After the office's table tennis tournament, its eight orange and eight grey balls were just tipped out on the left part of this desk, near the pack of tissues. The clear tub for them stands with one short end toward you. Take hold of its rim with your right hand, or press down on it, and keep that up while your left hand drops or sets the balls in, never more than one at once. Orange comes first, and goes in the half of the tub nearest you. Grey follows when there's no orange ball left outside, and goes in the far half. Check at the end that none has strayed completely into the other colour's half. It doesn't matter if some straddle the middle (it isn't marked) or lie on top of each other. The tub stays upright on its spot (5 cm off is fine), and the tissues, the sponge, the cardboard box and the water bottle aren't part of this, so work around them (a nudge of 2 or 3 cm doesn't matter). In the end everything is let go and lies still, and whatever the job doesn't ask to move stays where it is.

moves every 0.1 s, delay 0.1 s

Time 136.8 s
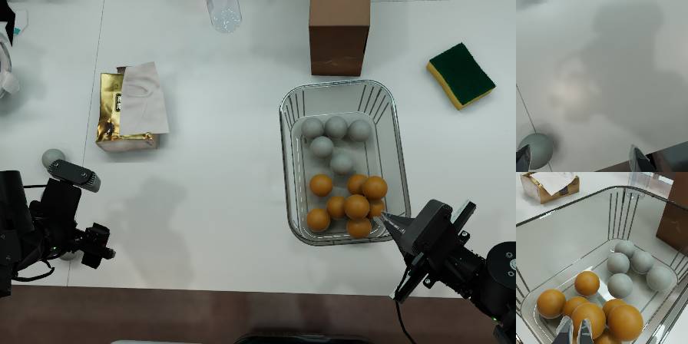C574 R530683281430536561565498576006 L417689279510596527595499469057

R505520494493501496500 L461516487499486500500
R505521494492501496500 L470515490499489500500
R505521494493502496500 L480514494499492500500
R505521494493502496500 L486514495499493500500
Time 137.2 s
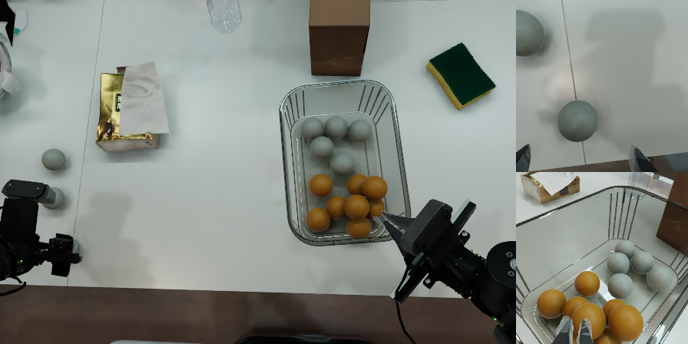C574 R530683281430536561565498576006 L403695275504596526599499487057

R506520495492502496500 L492508497500496500500
R506521495492502496500 L496503498
R505520495492502496500
R505520494493502496500
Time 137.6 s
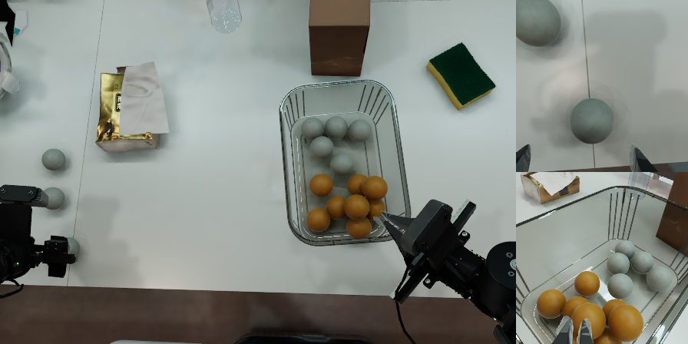C574 R530683281430536561565498576006 L400698274503596527600500491057

R506520494493502496500
R506520495492502496500
R505521495492502496500
R505520495493501496500
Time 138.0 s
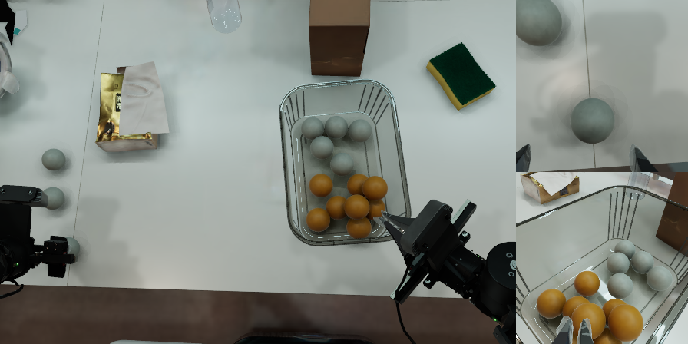C574 R530683281430536562565498576006 L399698274503596527600500491057

R506520495493502496500
R505520494493502496500
R505520494493502496500
R506521495492502496500
R506521495492502496500
R505520494492502496500
R505520494493502496500 L501510501
R506520495493502496500 L501520502
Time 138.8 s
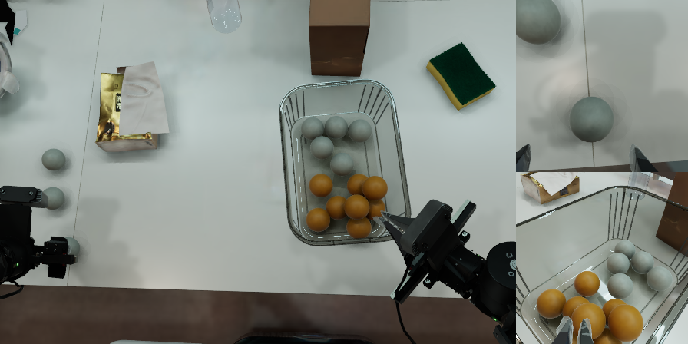C574 R530683281430536562565498576006 L400699274503596526600499491057

R506521495492502496500 L500523504
R505521495492502496500 L499522506501499501500
R505521494492501496500 L498518506
R506520494493502496500 L498514506
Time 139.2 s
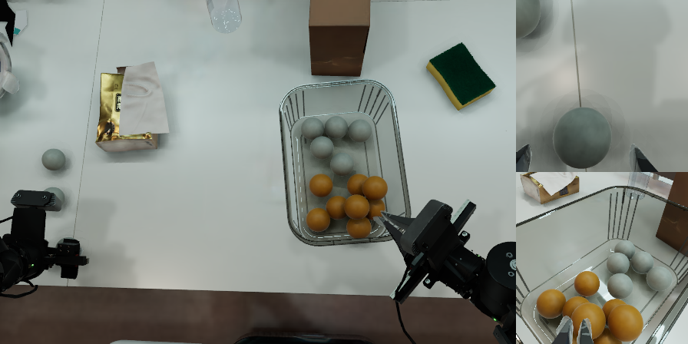C574 R530683281430536562565498576006 L401708274504597525600498491057

R505520494493502496500 L498510505
R505520495492502496500 L498508503
R506520495492502496500 L497504502500499502468
R506521495492502496500 L497501502500500502468
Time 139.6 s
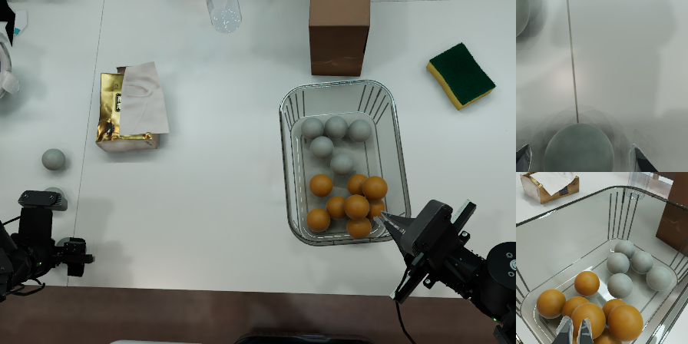C574 R530683281430536562565498576006 L401712275504597526600498492051

R505520494493501496500 L498500502500500501481
R505520494493501496500 L498500501500500501493
R505521494493501496500 L498500501500500501493
R505521494493501496500 L498500501500500501493
R505520494493502496500
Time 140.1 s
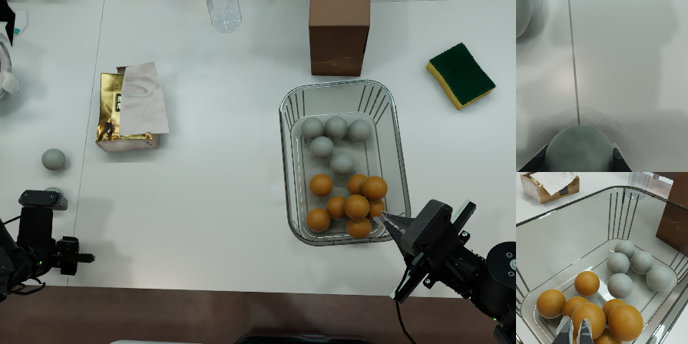C574 R530683281430536561565498576006 L401712275504597526600498492033

R505520494492502496500
R506521495492502496500
R506521495492502496500
R505520494493502496500
R505520494492501496500
R506521495492502496500
R505520494493501496500
R505520494493502496500
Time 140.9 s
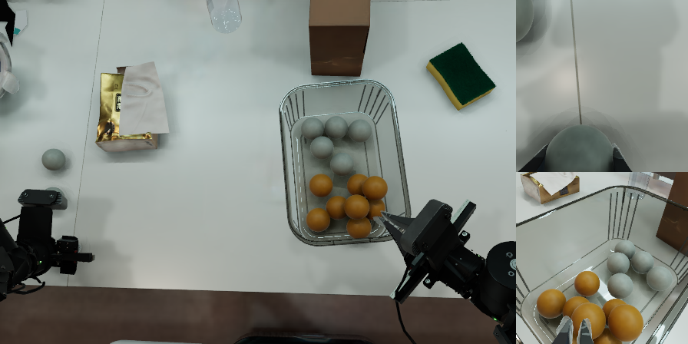C574 R530683281430537561565498576006 L400712276503597526600499492033

R505521494493502496500 L502489501501501500490
R506521495492502496500 L504479503
R506521495492502496500 L516464508501505499490
R505521494492502496500 L527456511501509499490
R505520494493501496500 L541456513501511498490
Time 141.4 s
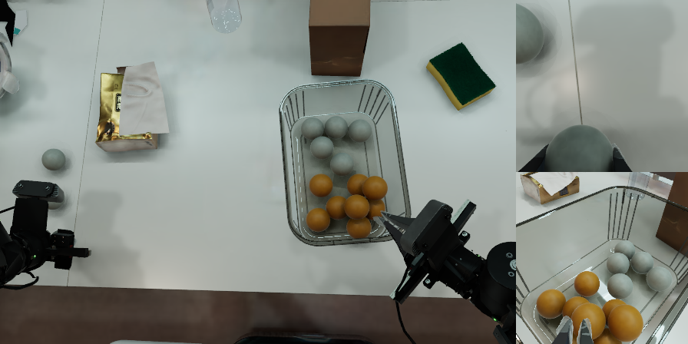C574 R530683281430536562565498576006 L403702278503596527599501487033

R506520495492502496500 L550461514501512498490
R505520494492502496500 L555468515501513498490
R505520494493501496500 L557471516502513498490
R505520495493502496500 L558476517502512498490
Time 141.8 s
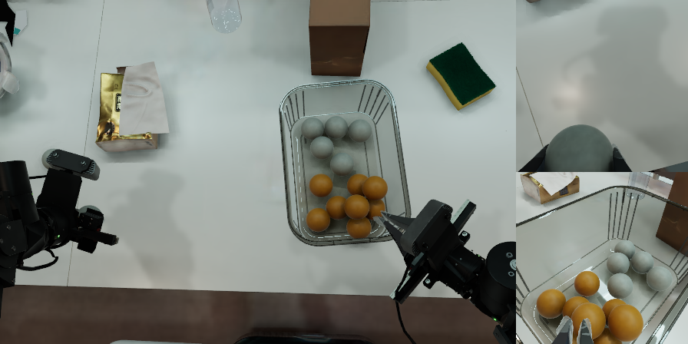C574 R530683281430536561565498576006 L422687285509595529595501468033

R505521494492501496500 L559479518502512498490
R506520495493502496500 L559483519502512499490
R505521494493501496500 L559484519503513499490
R505520494493502496500 L560486520504513499490
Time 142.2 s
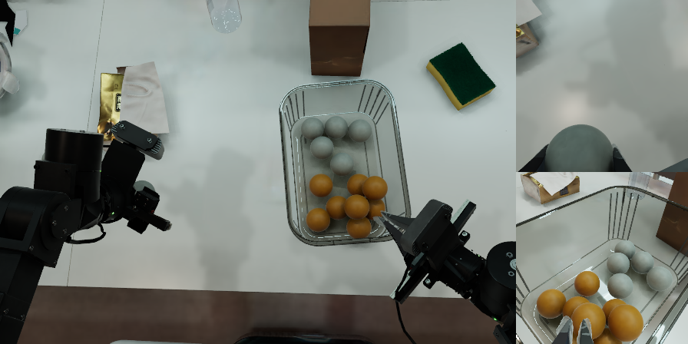C574 R530683281430536561565498576006 L446679292515594530587502451033

R505520494492502496500 L561487520504513499490
R506521495492502496500 L561488521504512499490
R506520495492502496500 L561490521505512499490
R505520494493502496500 L561492521505512499490
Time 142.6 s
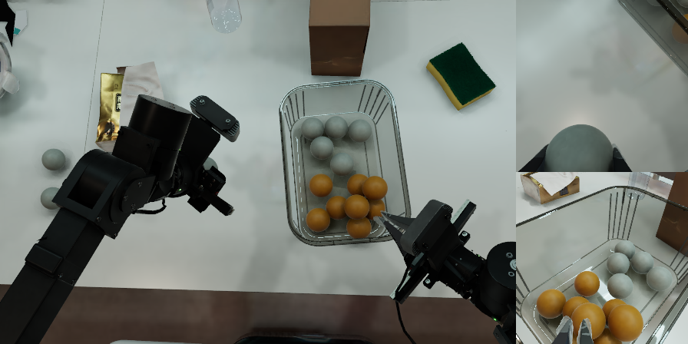C574 R530683281430536561565498576006 L470675300522593531576504435033

R505520494493502496500 L561493522505512499490
R506520495493502496500 L561497522506513499490
R506521495492502496500 L561501521506513500490
R505521495492502496500 L559512521506514501490
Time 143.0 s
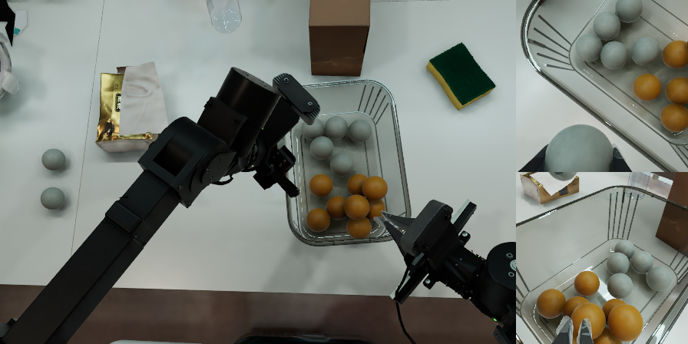C574 R530683281430536562565498576006 L495675308527591532564508424033

R505521494492501496500 L556521520506515501490
R505520495492502496500 L544531518507515501490
R505520494492501496500 L535535516508515500490
R505520495493502496500 L525532514507513500490
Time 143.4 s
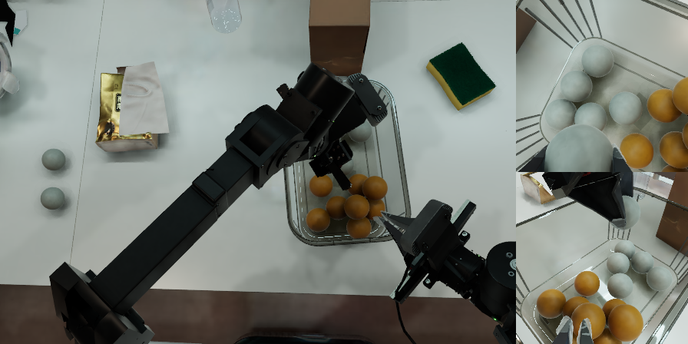C574 R530683281430537561565498576006 L514686314531589533549514414033

R505520494493502496500 L519529512506512500490
R506520495493502496500 L513524508505510500490
R506520495493502496500 L512520505505509499490
R505520495493502496500 L510515504504507499490
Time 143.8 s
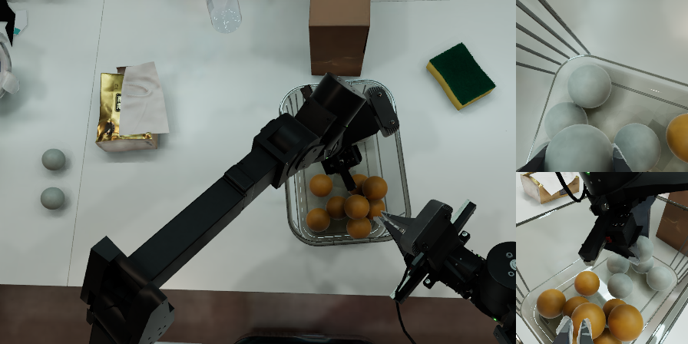C574 R530683281430537561565498576006 L520698318533588534537521410033

R505520494493502496500 L509512504503507499490
R506521495492502496500 L507510503502506499490
R506521495492502496500 L505509502502505499490
R505521494492502496500 L504504501501503498514
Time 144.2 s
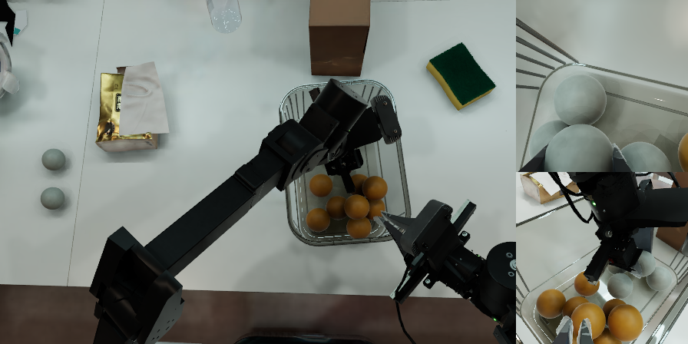C574 R530683281430536562565498576006 L522704320535587535531525408033

R505520494493501496500 L503500500501502498514
R506520495493502496500 L503497500500501498509
R505521494492502496500 L502497500
R505520494492501496500 L502496500
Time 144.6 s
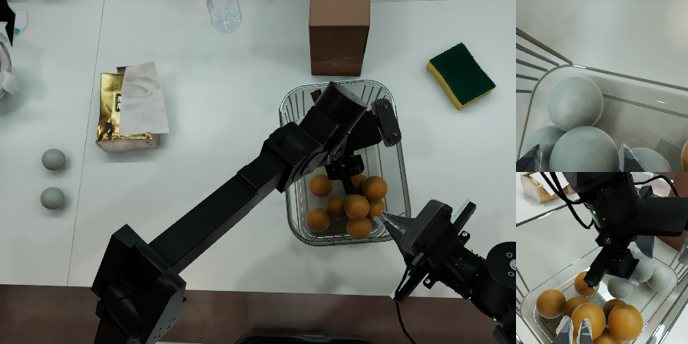C574 R530683281430536562565498576006 L522706320536587535529525408045

R506520495492502496500 L502496499
R505520494493501497500 L502497499
R505520494493501497500 L501497500
R505520494493502496500 L500497500
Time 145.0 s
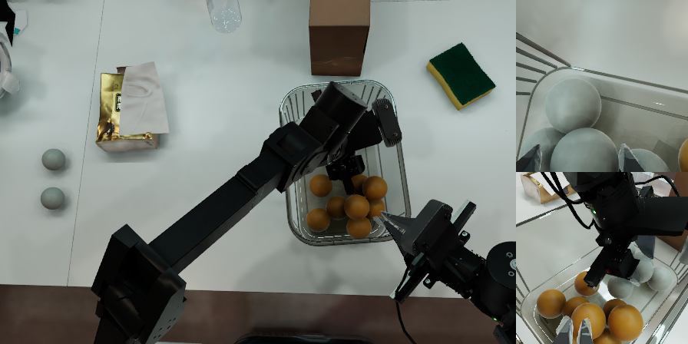C574 R530683281430536561565498576006 L523706319537587534529524407045

R505521494492502496500 L500497501
R506521495492502496500 L500498501
R506521495492502496500 L500498500
R505521494492502496500 L501498500
R505520494492502496500
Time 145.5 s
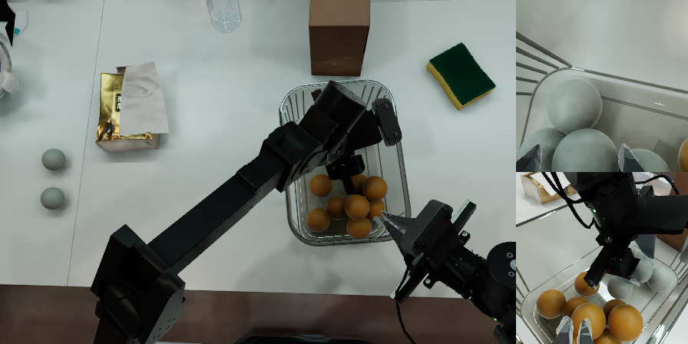C574 R530683281430536561565498576006 L523705319537586534529524407045

R505520495492502496500
R506520495493502496500
R506520495493502496500
R506521495492502496500 L496491497499498500500
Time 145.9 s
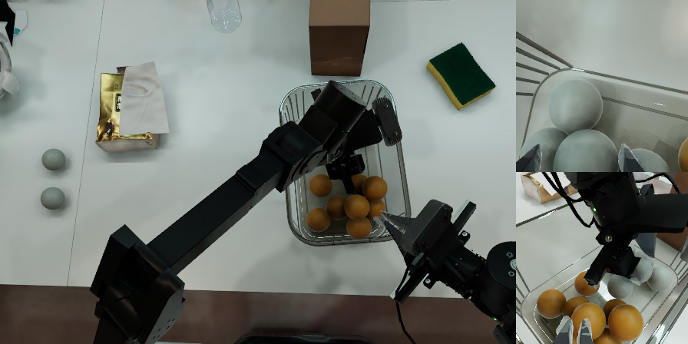C574 R530683281430536561565498576006 L523705320537586534529524408045

R505520494492502496500 L492481494497496500500
R505520494492502496500 L484464489494492499500
R506520495493502496500 L477455486492489498500
R506520495493502496500 L465453484490486498513
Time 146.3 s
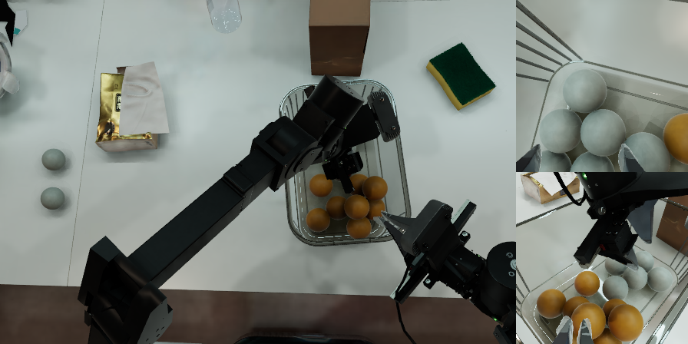C574 R530683281430536561565498576006 L519695317536587533535521408045

R505520495493502496500 L458456484488484499513
R505521495493502496500 L447468485488483500507
R506521495493502496500 L440478486489484501500
R506520495492502496500 L435491488490484501500
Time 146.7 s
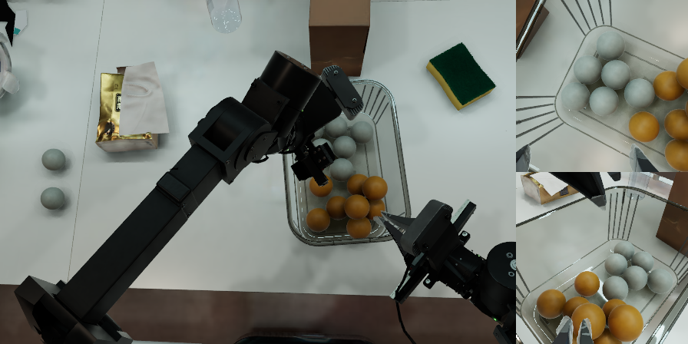C574 R530683281430536562565498576006 L502677313532590530553510416058

R505520495492502496500 L434498489491485501500
R505520494492502496500 L435504489492486501500
R506520495493502496500 L436506488493486501500
R506520495493502496500 L436509487494487501500
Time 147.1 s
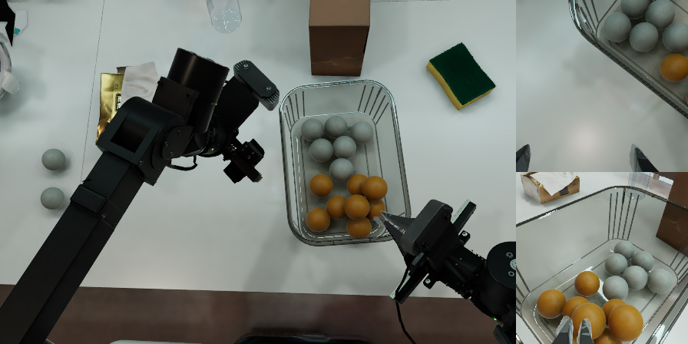C574 R530683281430536561565498576006 L476675311526592528569503428058

R505520495493502496500 L436510487494487501500
R505520494493502496500 L437511488495487501500
R506521495493502496500 L438512487495488501500
R506521495492502496500 L438513486495488501500
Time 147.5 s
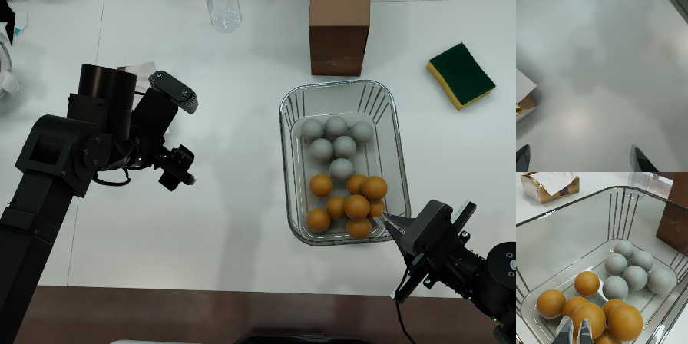C574 R530683281430536562565498576006 L451678307520594528582500443058

R505521495492502496500 L438514486496488501500
R505520494492501496500 L439516485496488500500
R506520495492502496500 L439517486496487500500
R505520494493502496500 L440518487497487501500
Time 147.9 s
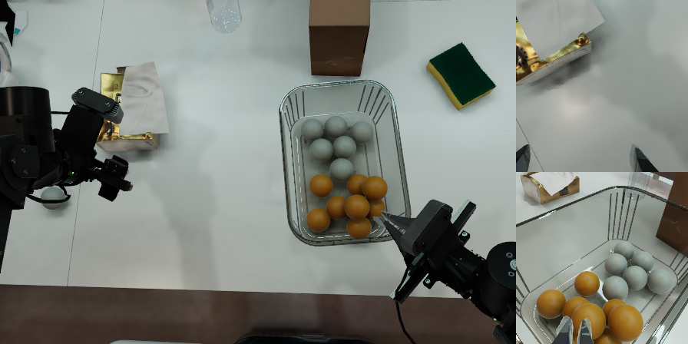C574 R530683281430536561565498576006 L425682303513595527591499459058

R505520494493502496500 L440519487498487501500
R506520495492502496500 L446522487498488500500
R506520495492502496500 L450524488498488500500
R505520494493501496500 L463524491498490500500
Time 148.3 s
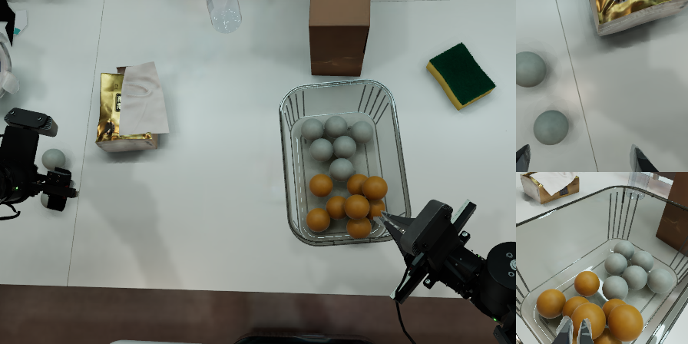C574 R530683281430536562565498576006 L402688299507596527598500478058

R505520494493501496500 L471522493498492500500
R505520494493501496500 L482522495498494500500
R505521494493501496500 L488522495499494500500
R505521494493502496500 L496515497499496500500
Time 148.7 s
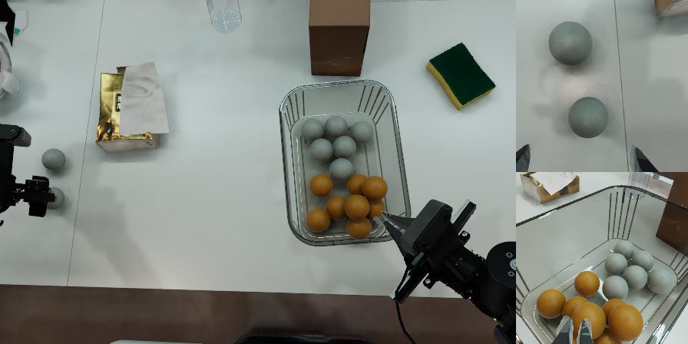C574 R530683281430536561565498576006 L391695297503596527599500488058

R505521494492502496500 L498508498
R506521495492502496500 L500505498
R506521495492502496500 L501505497
R505520495493502496500 L501505497
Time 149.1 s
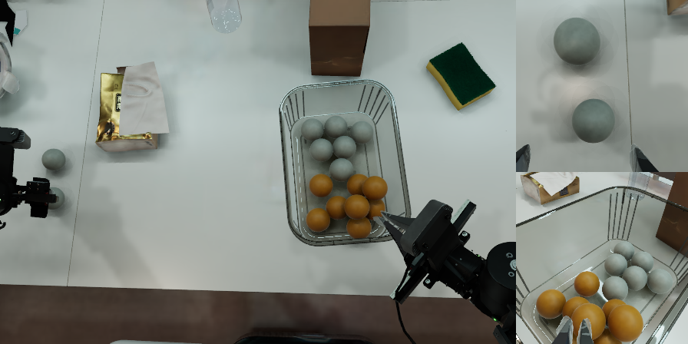C574 R530683281430536562565498576006 L390697297502596528600501490058

R505520494492502496500 L501505497
R506520495492502496500 L501504497
R506520495492502496500 L500502498
R505520495493502496500
R505520494493502496500
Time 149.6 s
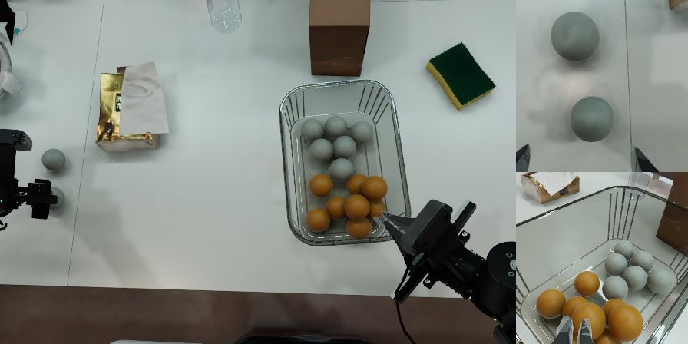C574 R530683281430536561565498576006 L390698296502596527600500491058

R505520495492502496500
R506521495492502496500
R506521495492502496500 L500510501499500499500
R505521494493502496500 L500520503
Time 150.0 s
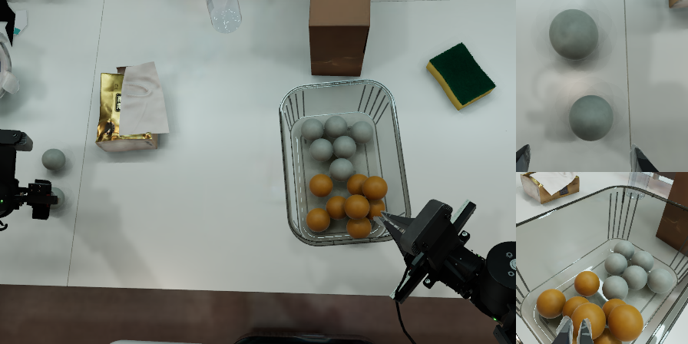C574 R530683281430537561565498576006 L390699296503596526600500491058

R505520494493501496500 L500525504
R506520495492502496500 L501524505
R505520494492502496500 L500519505
R505520494493502496500 L500516505
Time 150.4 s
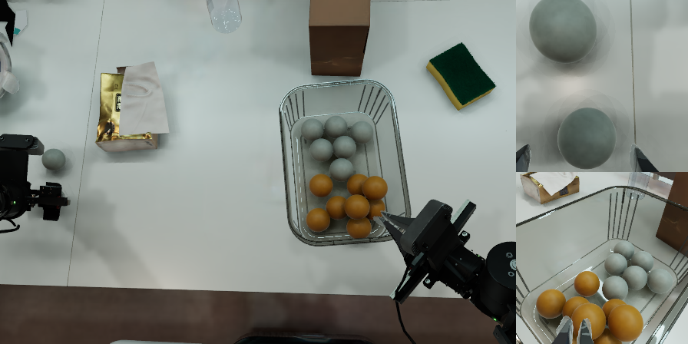C574 R530683281430536562565498576006 L391708297504597525600499491058

R506520495493502496500 L499511504
R506520495492502496500 L500509503
R505520495492502496500 L500505502501500500467
R505520494493501497500 L500503502501500500467
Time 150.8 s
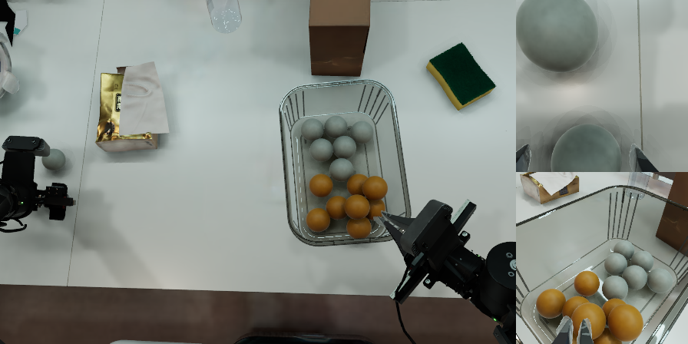C574 R530683281430537562565498576006 L391712298503597525600499491051

R506521494493502497500 L500501501500500500481
R505520494492501496500 L501501501500500499493
R505521494492502496500 L501501500500500499493
R505520495493502496500 L501501500500500500493
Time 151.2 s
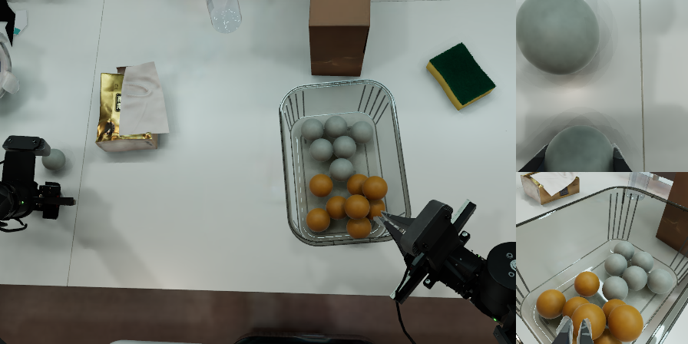C574 R530683281430536562565498576006 L390712298503597525600499491033

R505521495492502496500
R506521495492502496500
R506521495492502496500
R505520494492502496500
R505520494492502496500
R506520495493502496500
R506519495493502496500
R505520495493502496500
R505520494492502496500 L503489501500502499490
R506521495492502496500 L506478502500503499490
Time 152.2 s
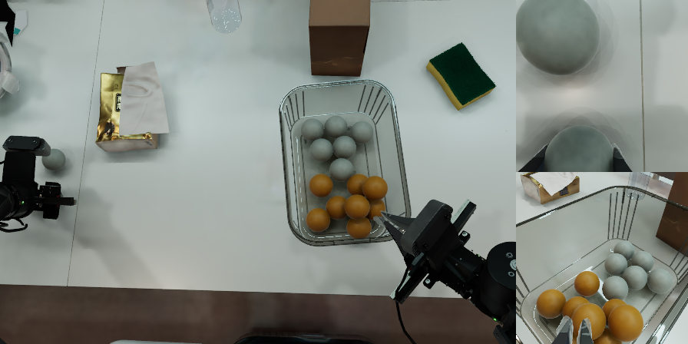C574 R530683281430536562565498576006 L391712298503597525600499491033

R506520495493502496500 L523463505500507499490
R505520495493502496500 L536455507500511499490
R505521494492502496500 L551458507499514498490
R506521495492502496500 L557463504499514497490
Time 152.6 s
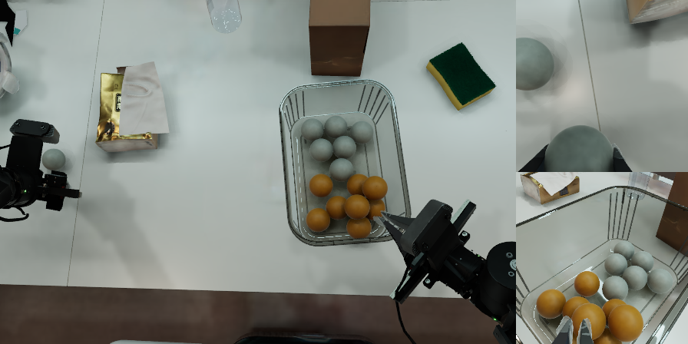C574 R530683281430536562565498576006 L401699300507597525598498480033

R506521495492502496500 L561468504499514497490
R505520494493502496500 L563470505500514497490
R505520494493502496500 L563474505500514497490
R506520495492502496500 L564476505500514496490
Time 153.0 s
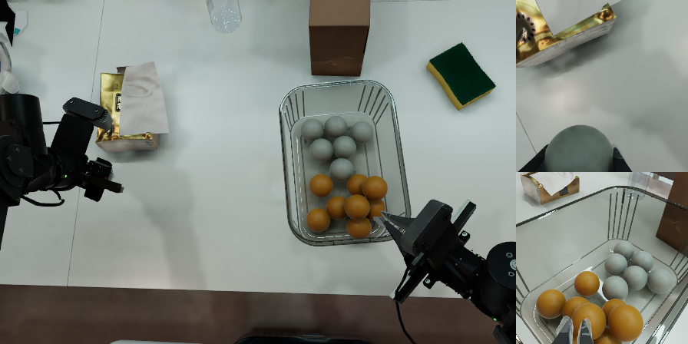C574 R530683281430536562565498576006 L425688303515596522591495460033

R506521495492502496500 L564479505500513496490
R505520494492501496500 L565481505500513496490
R505520494493501496500 L565483505501513497490
R505520494493501496500 L565484506501513497490
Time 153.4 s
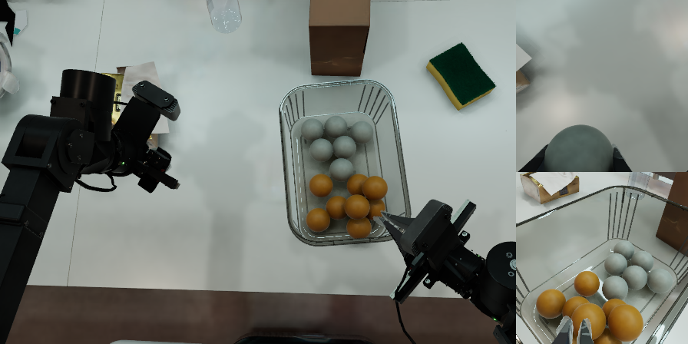C574 R530683281430537562565498576006 L451681305523595519581492443033

R505521494493501496500 L565486506502513496490
R505521494493501496500 L565487506502513496490
R505520494493501496500 L566488507502513496490
R505520494492502496500 L566489507502512496490
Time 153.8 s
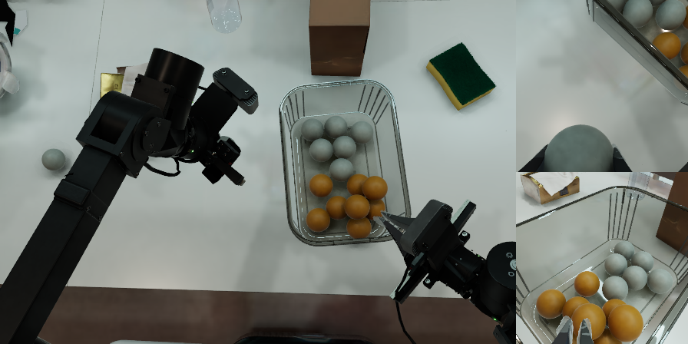C574 R530683281430536562565498576006 L478677307531594516569490428033

R505520494492502496500 L565495506502512496490
R505520495493502496500 L565499506503512496490
R506520495493502496500 L562514507504513496490
R506521495492502496500 L558525508504514496490
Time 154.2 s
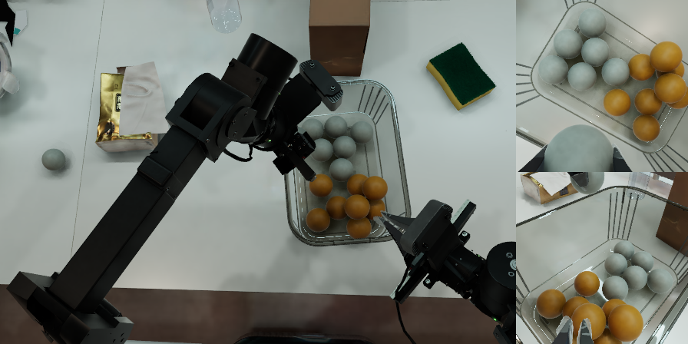C574 R530683281430536562565498576006 L504677309537592513555489417033

R506521495492502496500 L548535509505514495490
R505521494492502496500 L539539509506514494490
R505520494493502496500 L530535508507513494490
R506520495493502496500 L524531508506512495490
